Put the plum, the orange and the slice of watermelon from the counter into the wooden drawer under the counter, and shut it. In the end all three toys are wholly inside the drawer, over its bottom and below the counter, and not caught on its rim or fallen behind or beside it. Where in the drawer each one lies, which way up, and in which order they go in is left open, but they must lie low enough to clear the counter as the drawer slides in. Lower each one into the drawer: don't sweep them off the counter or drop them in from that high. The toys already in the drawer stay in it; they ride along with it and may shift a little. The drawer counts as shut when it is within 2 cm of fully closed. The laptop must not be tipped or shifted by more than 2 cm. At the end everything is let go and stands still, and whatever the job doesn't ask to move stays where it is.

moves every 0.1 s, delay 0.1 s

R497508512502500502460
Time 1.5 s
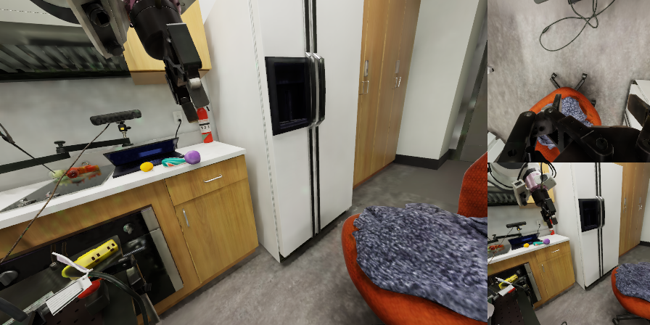C519 R480503321521597489451520585087e371416258

R493517525505500503460
R491523535507500505460
R490527542509500505472
R490529544509501506487
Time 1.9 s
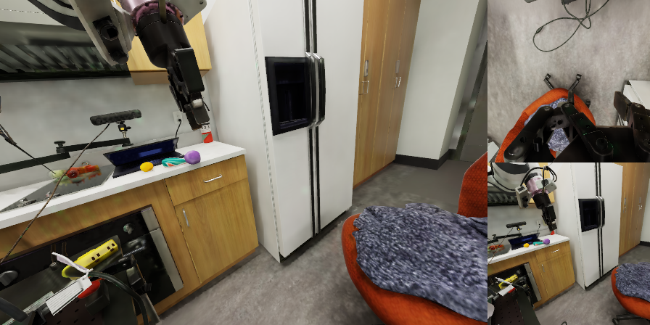C519 R478507326518598493449515585051e373415259

R490529545510501506500
R492522535508501505500
R492521536509501506500
R492521537510502506500
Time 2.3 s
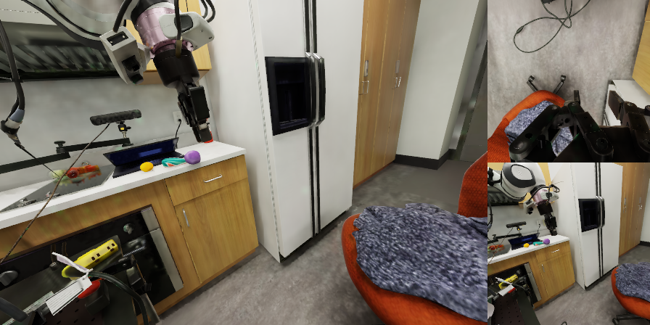C519 R475515337512599501448505585043e380414263

R491523542512501507500
R494519534510500506500
R494521534510499506500
R493522536511499507500
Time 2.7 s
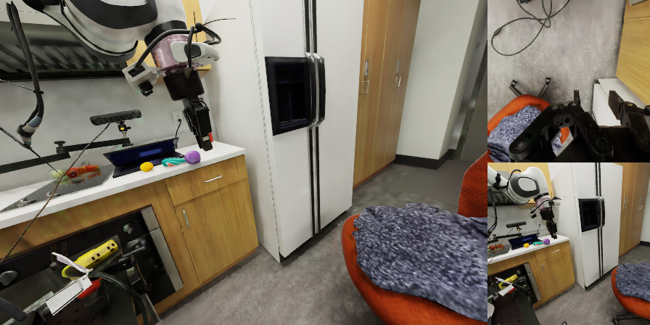C519 R472522347505599510449494586043e386413267

R492523541513499508500
R494519534511499506500
R495520535511499506500
R495520537512499507500
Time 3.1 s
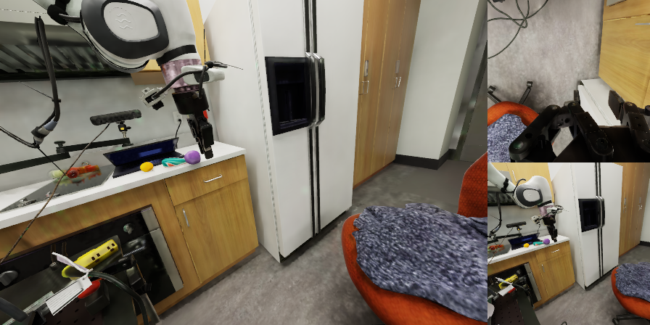C519 R468528357498598521450481585043e392413271

R494522542513499508500
R497518535510499506500
R498519536510499506500
R498520540512499506500
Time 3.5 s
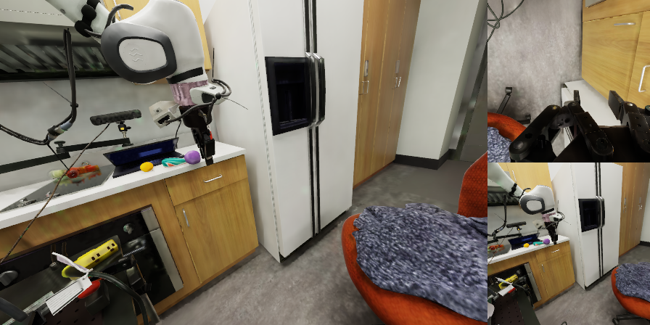C519 R465535366490594531453468582043e397413277

R496522544514499507500
R499518536511499505500
R500520536510499505500
R499521539511499506500
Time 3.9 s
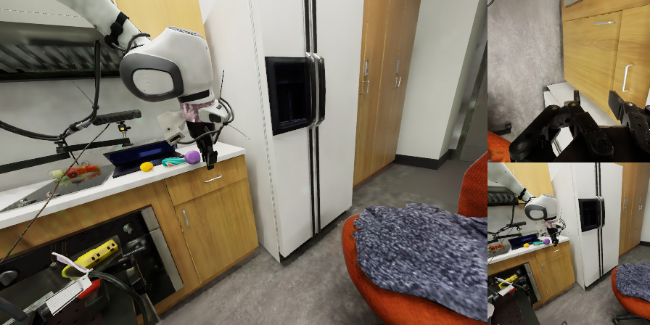C519 R462541376482589542455455577043e403415284

R497522544513499507500
R499519537511499505500
R497520539511499506500
R495520542511499507500
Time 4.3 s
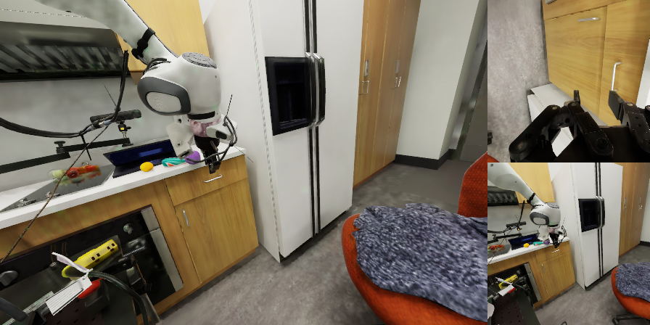C519 R460548385476583551459444572043e409418293

R493521546513498508500
R496518538511499506500
R497520539511499506500
R497520540511499506500
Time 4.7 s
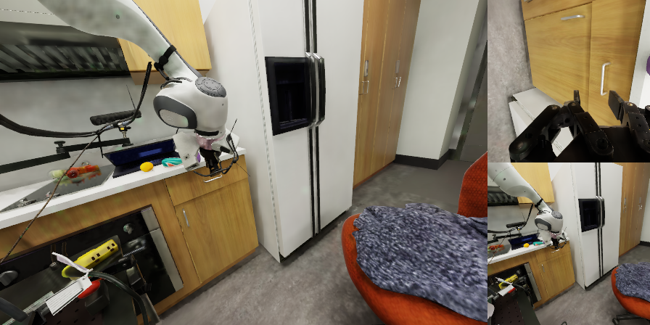C519 R457554396470575559463434565043e415423301

R496521544513499507500
R499517537511499505500
R499519538511500505500
R498519540511500506500
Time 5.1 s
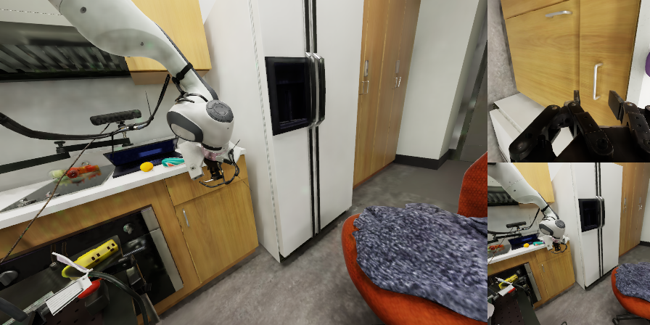C519 R454561405465567565467426559043e421429309

R496519543512500506500
R498517537510500505500
R500516534509500504500
R501513531508500504500
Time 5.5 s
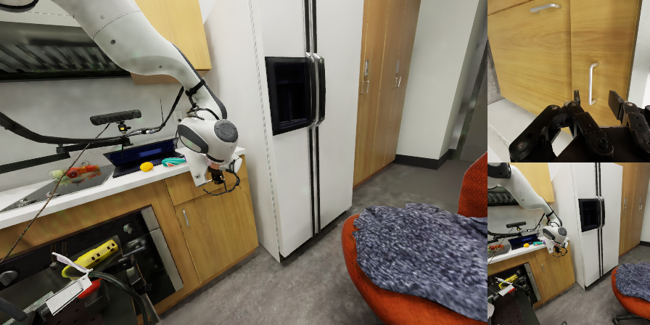C519 R451567415461560570471420553043e426436315

R501509529508501503500
R501507526507501502500
R501505522507501502500
R502503519506501502500
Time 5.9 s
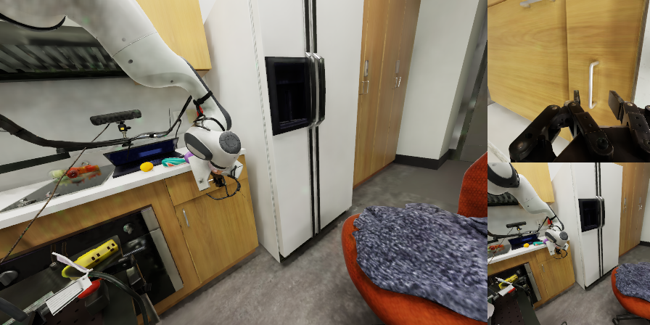C519 R450572421459556572474417549043e429442319

R503501517506501501500
R503500515505501501500
R502500515505501501500
R502500515505501501500
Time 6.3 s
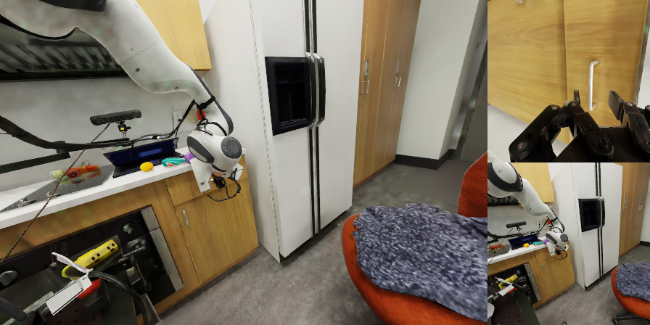C519 R450574424458554573475416548043e431445321

R502500513505501501500
R503499510505500501500
R503497508504500500500
R504496506504501500500
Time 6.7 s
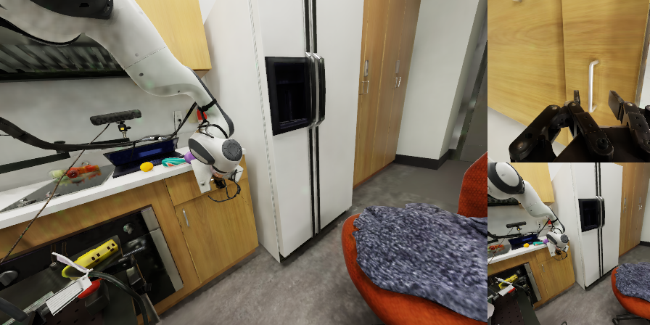C519 R449575426458552574476415546043e431447322

R504495506503501500500
R503495505503501500500
R503496504
R502498503
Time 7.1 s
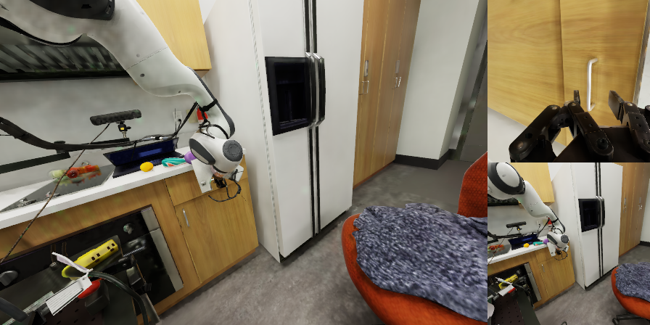C519 R450574427458551575476414545043e432447322

hold
hold
hold
hold
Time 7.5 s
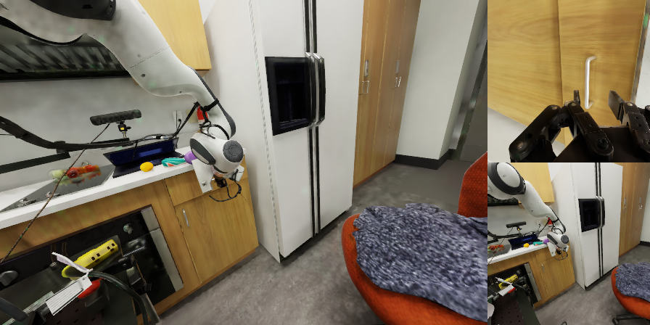C519 R450574428458550576476413544043e433447322

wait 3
R496507512500499500493
R492514525500498500493
R491516527500498500493
R488521530
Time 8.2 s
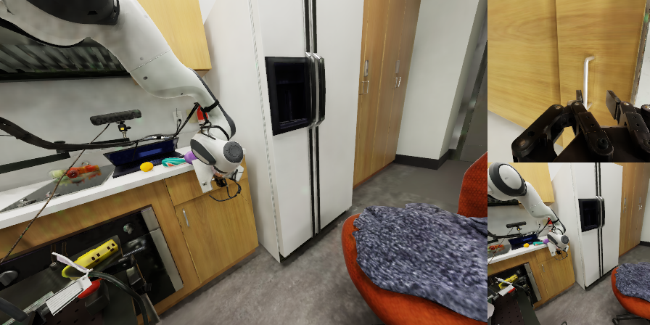C519 R449574431457549576476413543036e433449323

R488524530
R489522528
R490520526
R492516521
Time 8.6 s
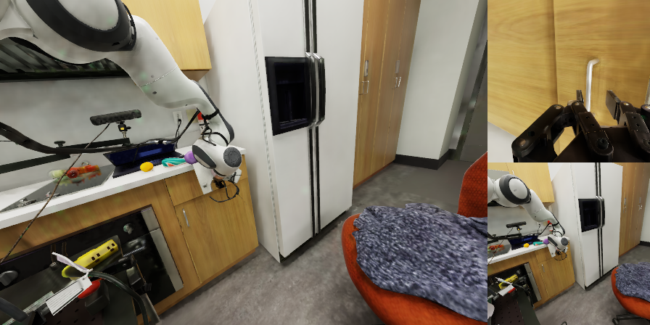C519 R445580438456548576476412541036e433456328

R494514517
R497509511
R499506507
R500504504
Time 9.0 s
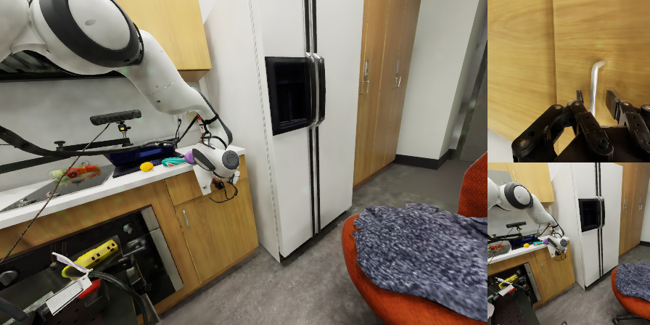C519 R443583443456548576475412541036e433460331

R501503502497501499500
R500503502497501499500
R500503501497501499500
R499503501497501500463
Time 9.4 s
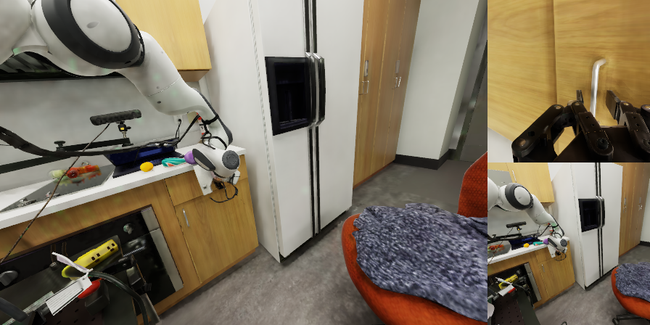C519 R443583443456548576475413541036e433460331

R499502501498500500463
R500501500499500500465
R501501499499500500479
R501496499500500501488
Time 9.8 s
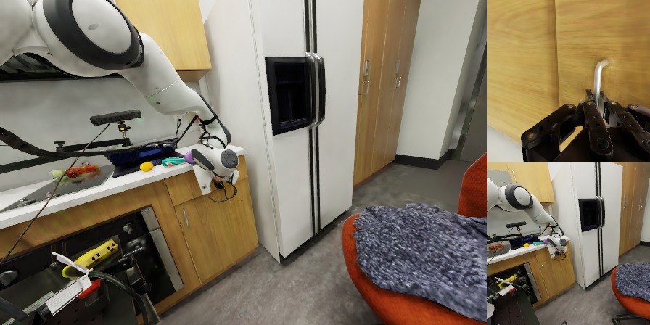C519 R443584444457550575475414543011e432460332

R501495499500500501488
R501495499500500501488
R501496499
R501496499
R501496499
R501495499
R506495489
R512496480
R519496467
R526496454
R532496443
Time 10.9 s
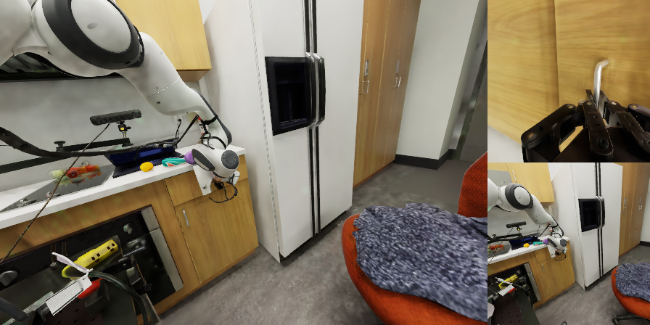C519 R443584442457550575476413543011e433460331

R536496436
R537496434
R537496434
R530495446
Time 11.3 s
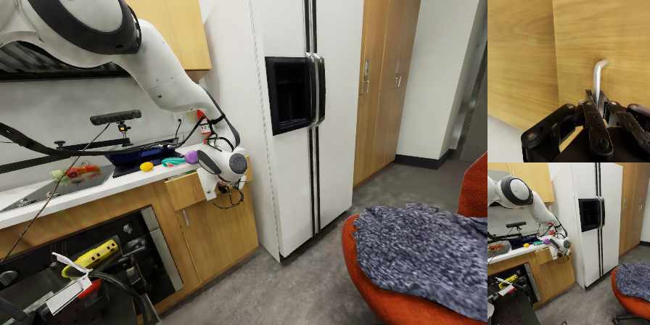C519 R451584430456549575478413543011e437457326

R528495448
R527495449
R528495447
R525495453
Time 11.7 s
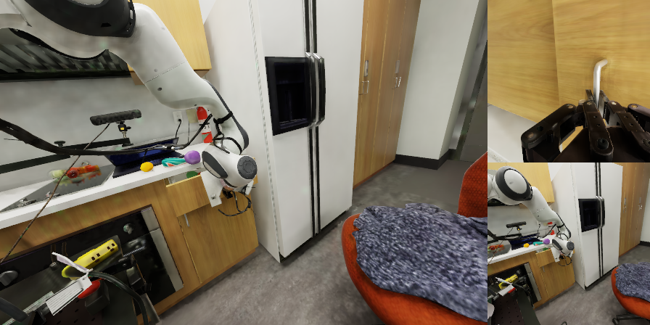C519 R458584418456549575478413544011e440454321

R526495450
R527495448500499497490
R529494445500499497490
R525494451500499497490
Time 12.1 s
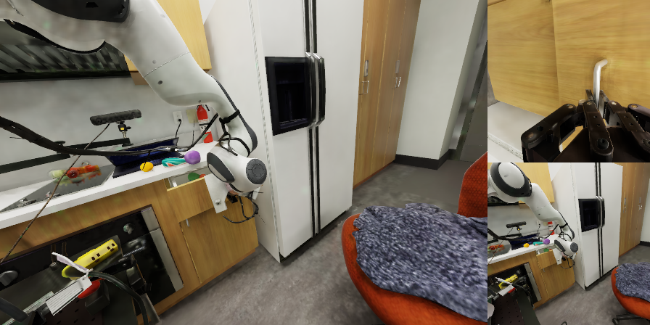C519 R464584408456549575478413544011e442453317

R526494449500499497490
R526494448500499497490
R527494447501499497490
R523494453501499497490
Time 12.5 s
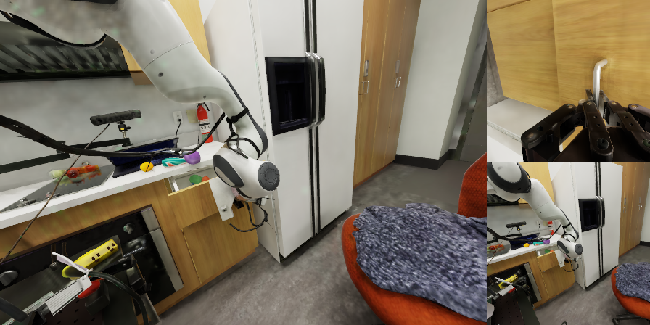C519 R470585397456549575478413544011e445452313

R522494456501499497490
R519494460501499497490
R516494465501499497490
R514493469501499497490
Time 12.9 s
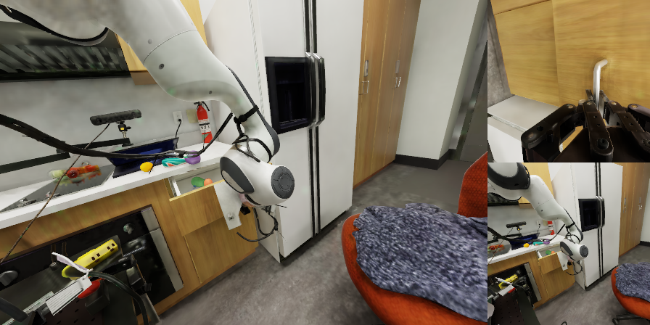C519 R476585388456549575478413544011e448451309

R512493472501499497490
R510493474501499497490
R509493476501499497490
R509493477501499497490
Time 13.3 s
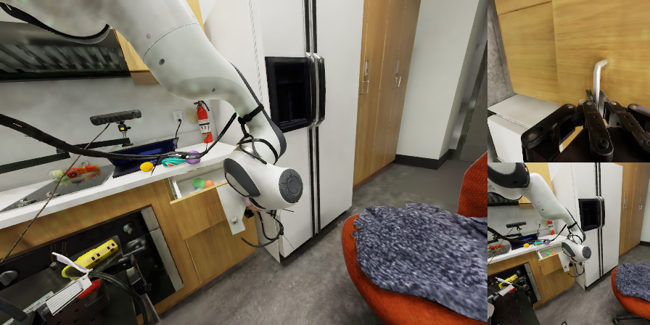C519 R479585383456549575478413544011e449451307

R508493477501499497490
R508493477501499497490
R507493479501499497490
R506493481501499497490
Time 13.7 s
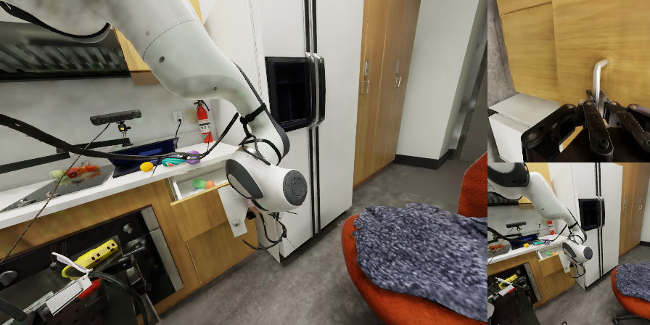C519 R480585381456549575478413544011e449451307

R505493483501499497490
R504493485501499497490
R503493486
R501493490
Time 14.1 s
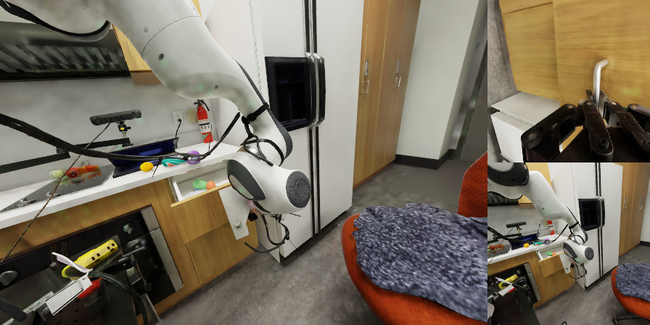C519 R482585378456550575477413544012e450451305

R498493494
R495493500501499500525
R493493503501499501525
R492493505501499501525
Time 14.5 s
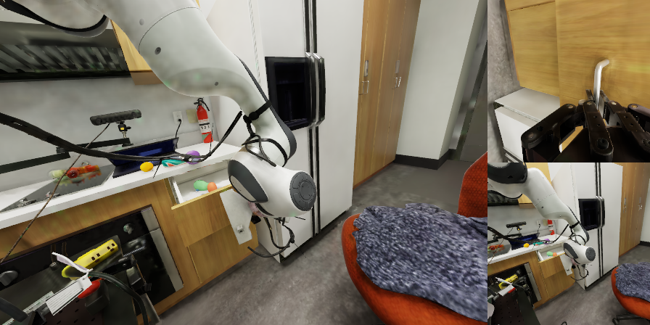C519 R483585375458551575475414544016e450450304

R493496504500499501516
R494502504
R494507505
R495507506
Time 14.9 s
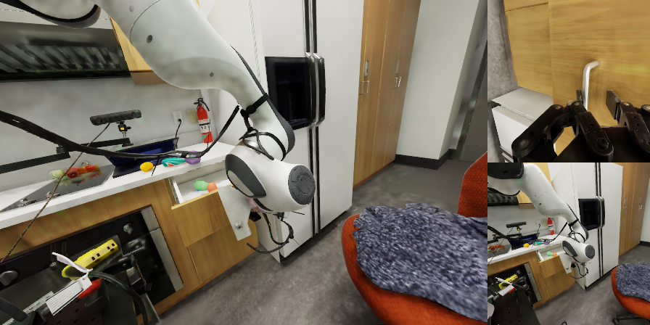C519 R483581375458551575474414543036e448448303

R495507506
R495507506
R496507505
R496507505
R497507505
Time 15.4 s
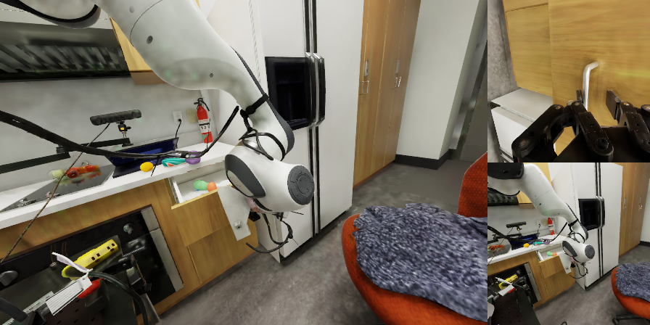C519 R482581375457550575474414543036e448448303

R498507504
R500507503
R501506502
R502506502
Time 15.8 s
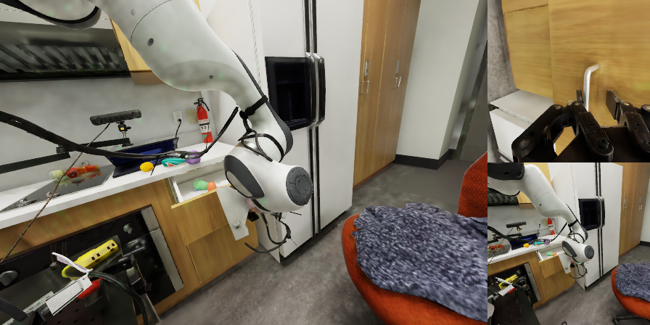C519 R481582376457550575474413543036e449448303

R503505502
R503504502
R504503502
R505502502
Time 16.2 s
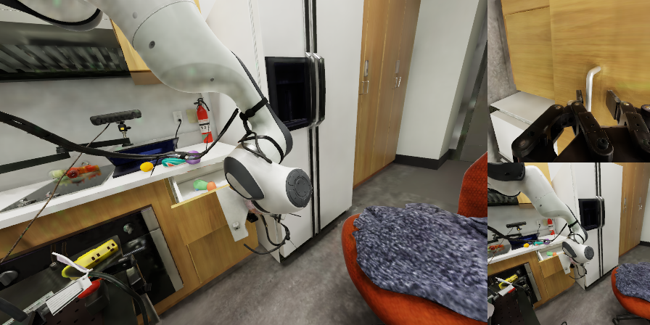C519 R480583376456550575475413543036e449448304

R505501502
R504501502
R504500501
R503500500
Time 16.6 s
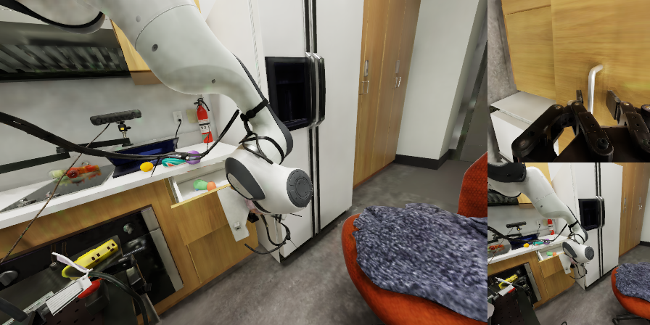C519 R481583376456550575475413543036e449449304

R502499500
R502499499
R502499499
R508486487
R515473474499501499500
R515451470494501497540
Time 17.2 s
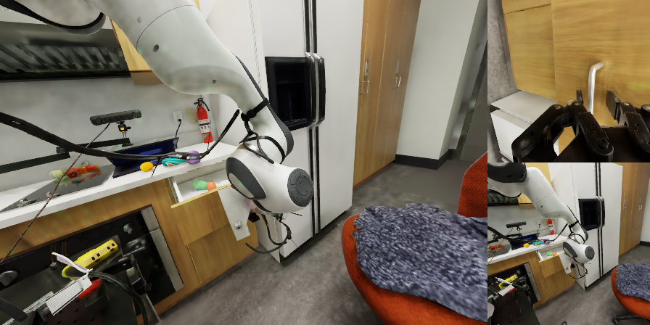C519 R482583376456550575475413544036e449448304

R510430469489500494540
R497416484485500491540
R487432490488500492537
R476435500485499491526
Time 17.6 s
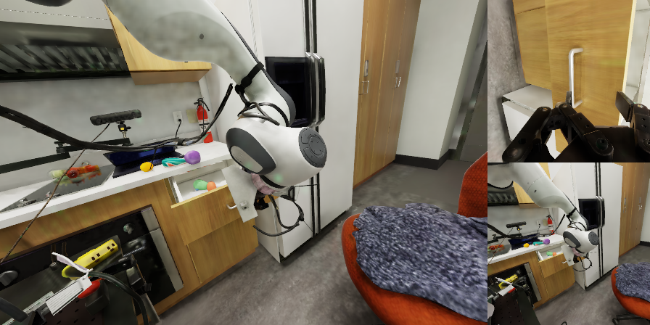C519 R489568373460559570472419551067e442439300

R468444508482499490514
R466445515478500488500
R463444526477500486500
R461445532476500485500
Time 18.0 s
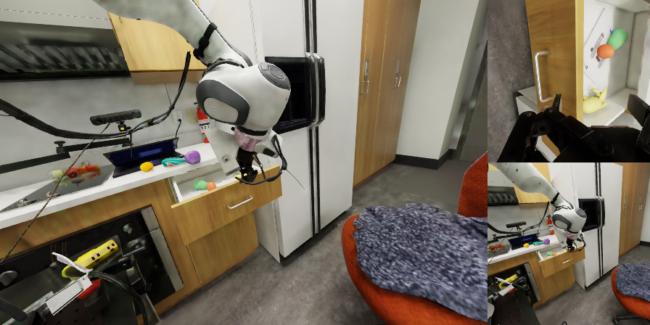C519 R483550380465574558464433565087e425426297

R461448535477500485500
R463453536478500485500
R467456537480500486500
R472457539481500487500
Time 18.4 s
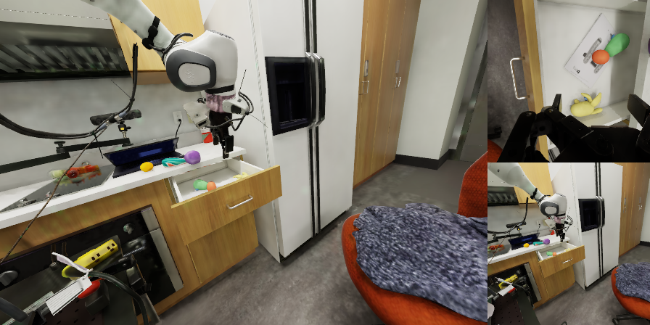C519 R470534394477590537455457578087e412420296

R476457541484500489500
R477456541485500492500
R489470526490500495500
R501486512493500497500
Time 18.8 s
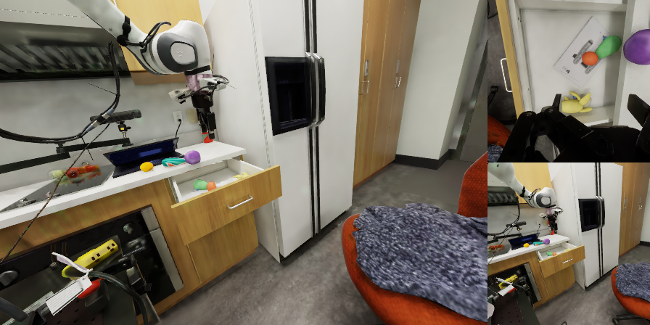C519 R458520409488597523452474584087e407419297

R510501499496500498500
R513508492496499499500
R512508490496499499500
R511505491497499499500
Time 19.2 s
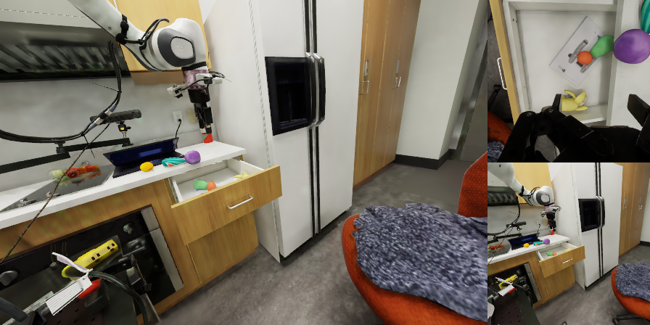C519 R457517412489597520452477584087e407420299

R509502492
R506500495
R502499497
hold
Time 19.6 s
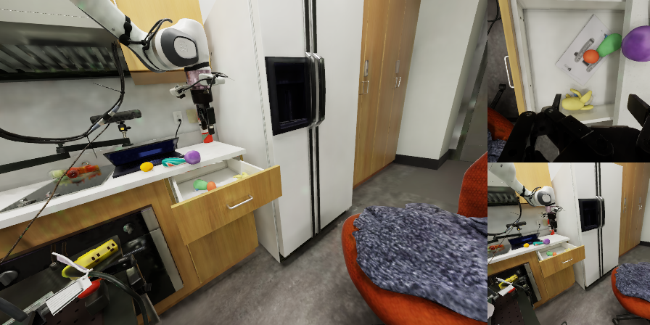C519 R460518410490598518452479585087e408420300

hold
hold
hold
hold
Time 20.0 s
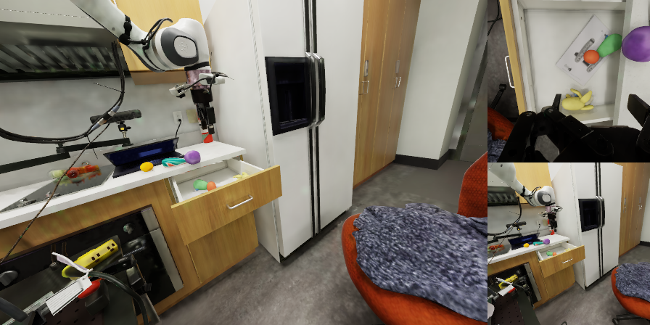C519 R459518410489598518452479585087e408420300

hold
hold
hold
hold
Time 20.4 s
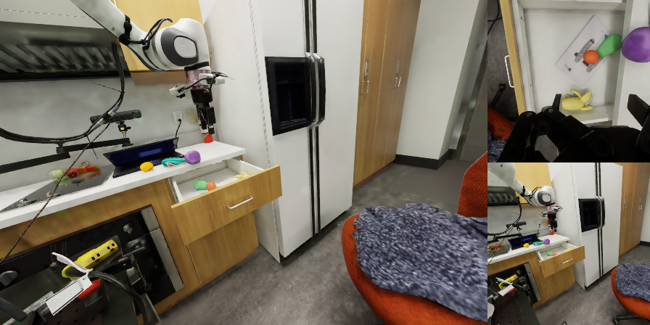C519 R459518410489598518451479585087e408420300

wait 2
R492503507498508501500
R484506514496515501500
R478508520494522502500
R476510524493525502500
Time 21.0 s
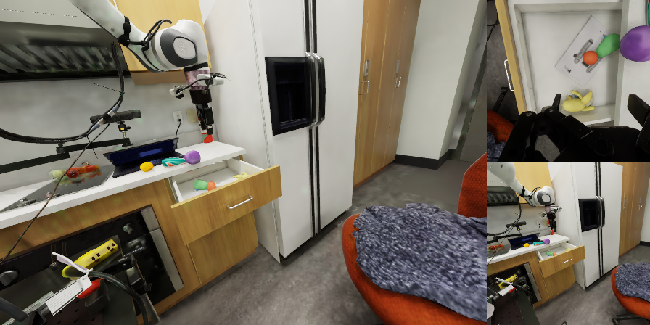C519 R457519411490598517457480588087e408420301

R477509525493526502500
R481509523492527501500
R483508522492527501500
R484507521492527501500
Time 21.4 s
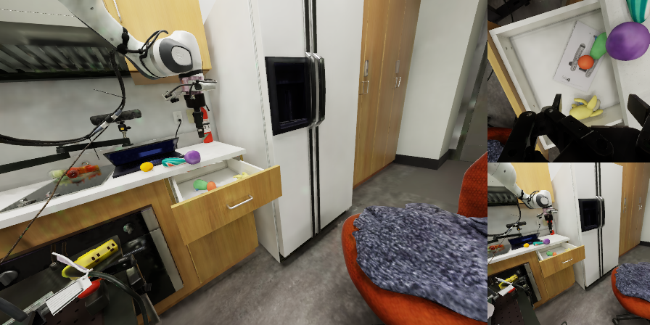C519 R450521417491599512480486597087e407422305

R484507521492527501500
R485507520492527501500
R485507520492527501500
R486507520492527501500
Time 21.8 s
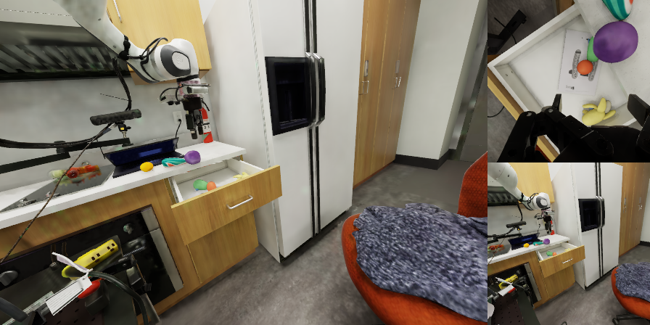C519 R444523421491599507506493600087e407425310

R486507521492527501500
R486507521492527500500
R485508522492527500500
R484508522492527500500
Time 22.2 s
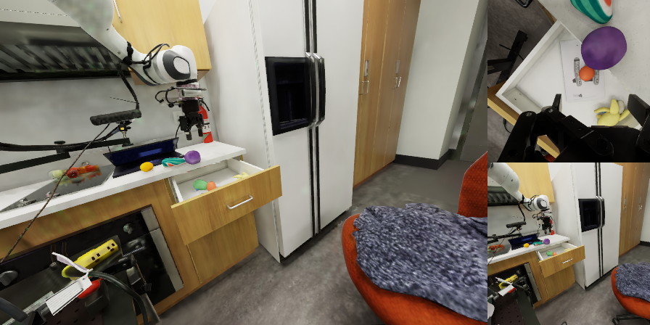C519 R439525426490599502531501595087e407428315

R483508523492526500500
R483507522493525500500
R486506520494520500500
R487505518496516500500
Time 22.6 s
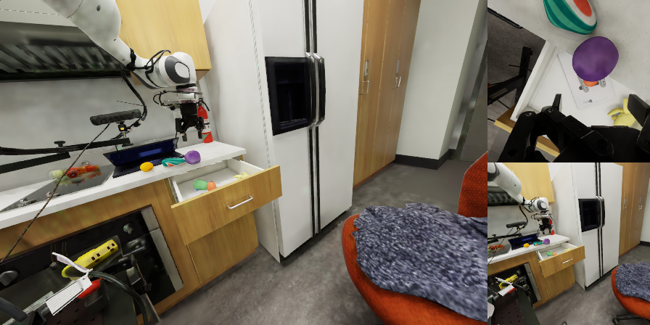C519 R434527430489599497552508585087e407432321

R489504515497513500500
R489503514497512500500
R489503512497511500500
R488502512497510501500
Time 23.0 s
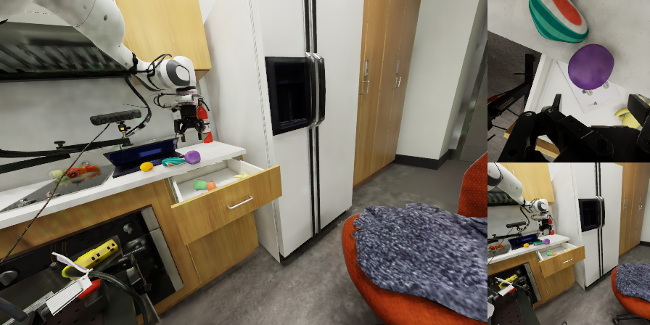C519 R432529433489599495562511578087e407435324

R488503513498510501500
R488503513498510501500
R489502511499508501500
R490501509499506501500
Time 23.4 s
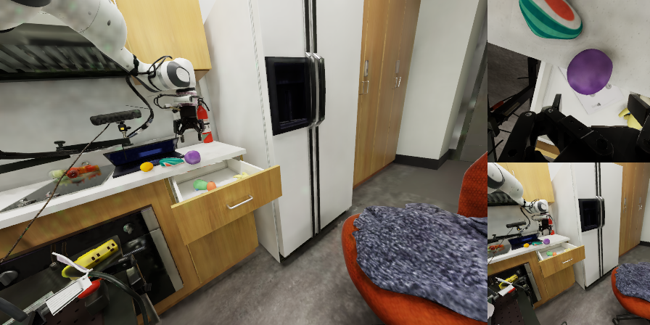C519 R431529435488599494567512573087e407437326

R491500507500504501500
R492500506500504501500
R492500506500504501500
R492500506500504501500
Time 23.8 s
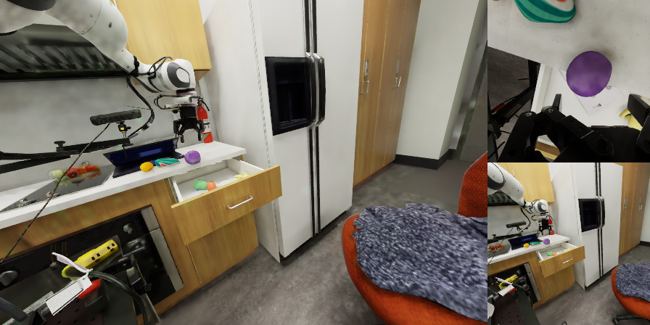C519 R430530436488599494568513572087e406438327

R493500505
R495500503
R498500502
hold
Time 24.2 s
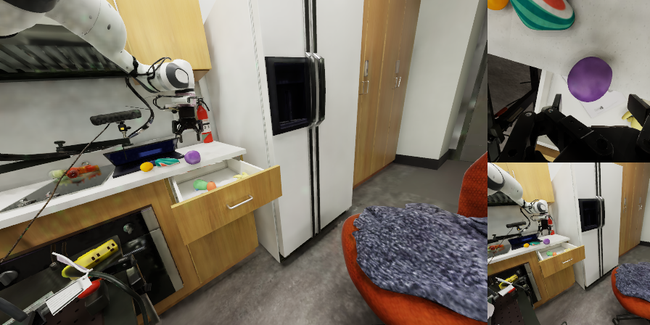C519 R428529437488599494570513570087e405438328

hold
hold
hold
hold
